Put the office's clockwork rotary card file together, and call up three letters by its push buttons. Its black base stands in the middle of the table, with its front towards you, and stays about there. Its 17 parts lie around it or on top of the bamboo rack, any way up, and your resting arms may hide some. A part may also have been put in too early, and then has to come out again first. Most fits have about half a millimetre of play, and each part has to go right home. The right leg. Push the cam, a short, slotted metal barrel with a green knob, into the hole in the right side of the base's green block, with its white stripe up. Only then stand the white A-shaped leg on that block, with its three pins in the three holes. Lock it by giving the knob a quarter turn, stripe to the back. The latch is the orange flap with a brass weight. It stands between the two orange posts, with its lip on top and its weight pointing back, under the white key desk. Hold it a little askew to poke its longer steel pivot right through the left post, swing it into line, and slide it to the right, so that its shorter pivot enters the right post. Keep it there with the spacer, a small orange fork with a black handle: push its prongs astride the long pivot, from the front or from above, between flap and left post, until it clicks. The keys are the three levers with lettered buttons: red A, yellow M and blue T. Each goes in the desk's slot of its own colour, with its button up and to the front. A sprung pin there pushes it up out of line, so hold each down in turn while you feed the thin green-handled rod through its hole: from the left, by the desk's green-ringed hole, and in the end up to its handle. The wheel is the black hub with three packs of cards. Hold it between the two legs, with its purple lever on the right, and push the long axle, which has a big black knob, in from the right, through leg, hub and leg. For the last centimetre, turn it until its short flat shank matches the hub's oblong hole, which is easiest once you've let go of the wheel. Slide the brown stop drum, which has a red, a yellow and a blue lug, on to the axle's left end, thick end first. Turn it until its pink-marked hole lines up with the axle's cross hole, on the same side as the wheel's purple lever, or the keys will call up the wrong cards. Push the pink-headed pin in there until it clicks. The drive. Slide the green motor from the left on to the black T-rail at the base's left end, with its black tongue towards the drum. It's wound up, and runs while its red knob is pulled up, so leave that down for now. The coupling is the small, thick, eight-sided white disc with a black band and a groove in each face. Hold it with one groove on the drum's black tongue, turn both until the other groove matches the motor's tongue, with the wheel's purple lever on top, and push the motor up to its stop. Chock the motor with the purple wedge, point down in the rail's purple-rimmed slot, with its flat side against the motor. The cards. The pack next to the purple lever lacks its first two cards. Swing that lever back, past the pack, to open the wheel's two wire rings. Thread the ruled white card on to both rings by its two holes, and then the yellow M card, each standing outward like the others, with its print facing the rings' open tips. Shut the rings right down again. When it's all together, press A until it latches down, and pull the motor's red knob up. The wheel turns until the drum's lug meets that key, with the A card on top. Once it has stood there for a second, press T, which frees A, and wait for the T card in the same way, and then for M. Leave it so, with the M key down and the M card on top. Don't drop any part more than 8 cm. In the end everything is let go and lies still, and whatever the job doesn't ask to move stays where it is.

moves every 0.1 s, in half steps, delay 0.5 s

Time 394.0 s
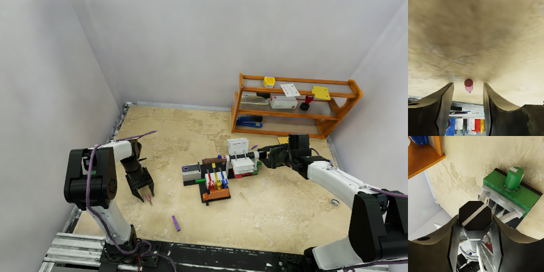C553 R562681367477573565513568428038 L441706327515596478585499553039

R496500496
R496500496 L500498500500500500462
R496500496 L500498500500500500462
R496500496 L500498500500500500474
R496500496 L500498500500500500491
R496500496 L500498500500500500491
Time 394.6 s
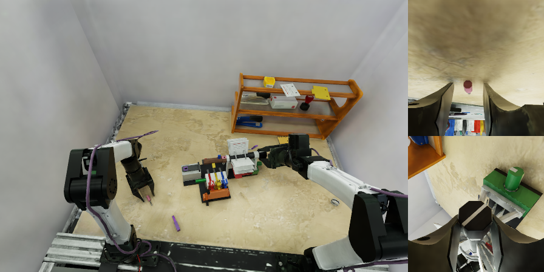C553 R562681367477573565513568428038 L441706328515596478584499554039

R496500496 L500498500500500500491
R496500496 L500480494498500500491
R496500496 L499460490494500500491
R496500496 L500444494498498500491
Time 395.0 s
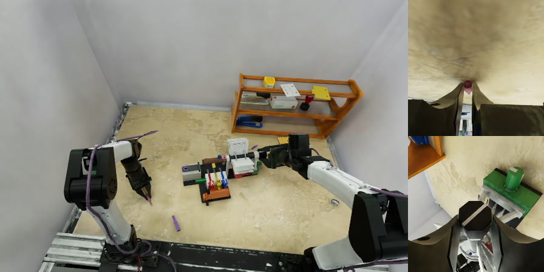C553 R562681367477573565513568428038 L441706327515596478584499554011

R496500496 L498432506
R496500496 L497444512508498499491
R496500496 L499460510
R496500496 L498478502
R496500496 L498484500
R496500496 L498486502
R496500496 L498486504
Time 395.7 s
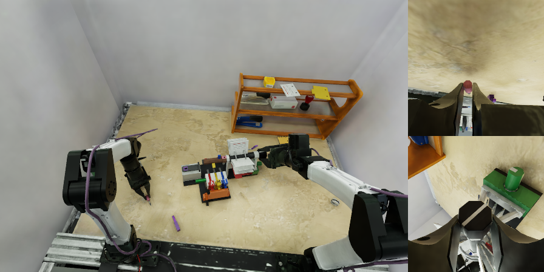C553 R562681367477573565513568428038 L441700327515596477584500554011

R496500496 L498486504
R496500496 L498488506
R496500496 L498492506
R496500496 L498498504
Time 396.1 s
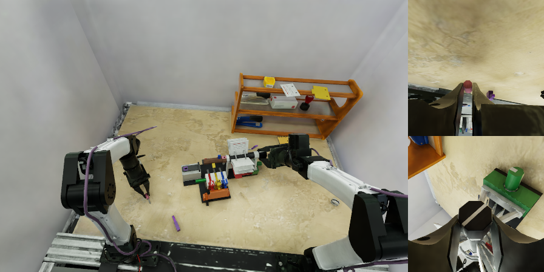C553 R562681367477573565513568428038 L441699327515596477584500554011

R496500496
R496500496
R496500496
R496500496 L518462503507508510491
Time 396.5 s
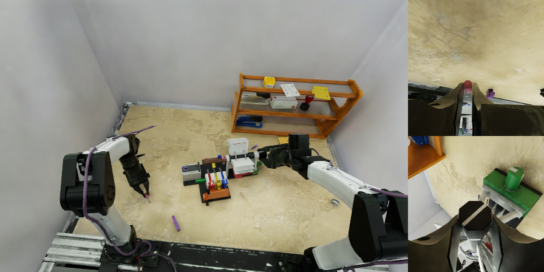C553 R562681367477573565513568428038 L441697327514596478584500554011

R496500496 L535422505515516519491
R496500496 L551388516526522524491
R496500496 L558374524534526525491
R496500496 L556386524534520525491
R496500496 L552404522532516526491
R496500496 L556422526534514523491
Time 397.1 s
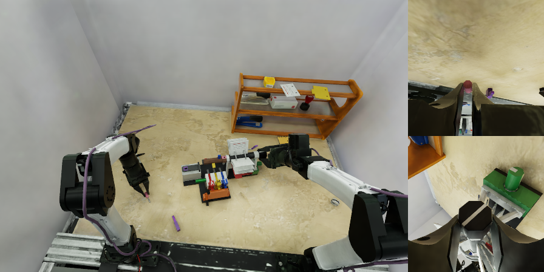C553 R562681367477573565513568428038 L442694328511597480586501552010

R496500496 L559430534538514521491
R496500496 L563442541543512517491
R496500496 L564450547545510515491
R496500496 L547466541539504511491
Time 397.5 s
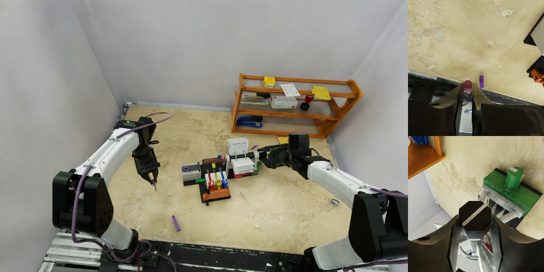C553 R562681367477573564513568428038 L452675333501600499592499538010

R496500496 L552470550543504507491
R496500496 L563472559548504504491
R496500496 L557476558544504501491
R496500496 L569474563550506498491
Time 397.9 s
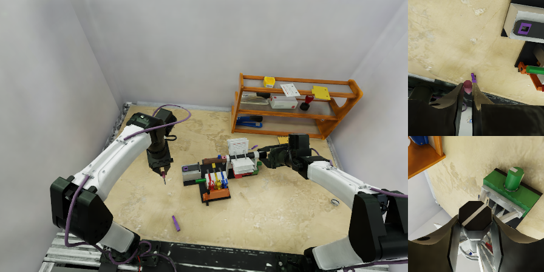C553 R562681367477573564513568428038 L464664336493598517597502526010

R496500496 L575474568554504498491
R496500496 L565478561548502496491
R496500496 L577480560550506496491
R496500496 L577482566554504496491
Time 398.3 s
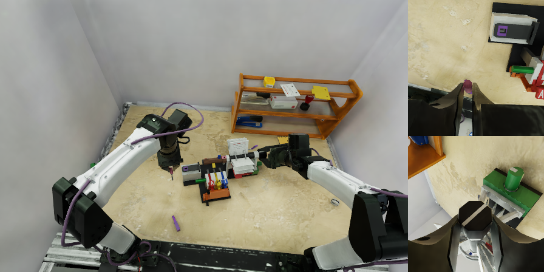C553 R562681367477573564513568428038 L472661339491594532598503520011

R496500496 L567488561548502496491
R496500496 L579492558550506496491
R496500496 L583492562552506498491
R496500496 L573494557546504498491
